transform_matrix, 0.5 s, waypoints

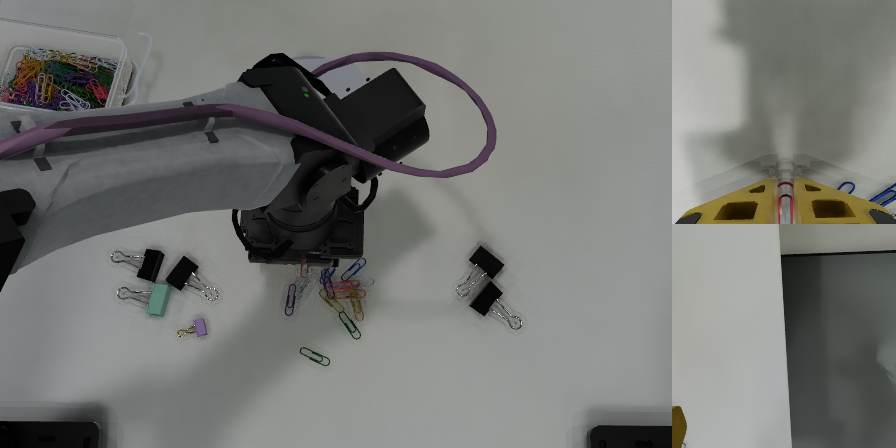R 277 -358 314, 46 -1 -89, 1 -100 1, 94. L 193 36 19, -2 2 -100, -3 -100 -2, 7. Camera -3 -3 695, 31 2 -95, 1 -100 -1
right matrix: 0.888 0.005 0.460 0.277 0.009 -1.000 -0.005 -0.358 0.460 0.009 -0.888 0.314; gripper: 0.094
left matrix: 0.999 -0.026 -0.019 0.193 -0.026 -0.999 0.020 0.036 -0.020 -0.019 -1.000 0.019; gripper: 0.007

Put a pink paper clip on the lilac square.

left matrix: 1.000 -0.017 -0.007 0.300 -0.017 -1.000 0.012 0.061 -0.007 -0.012 -1.000 0.042; gripper: 0.003
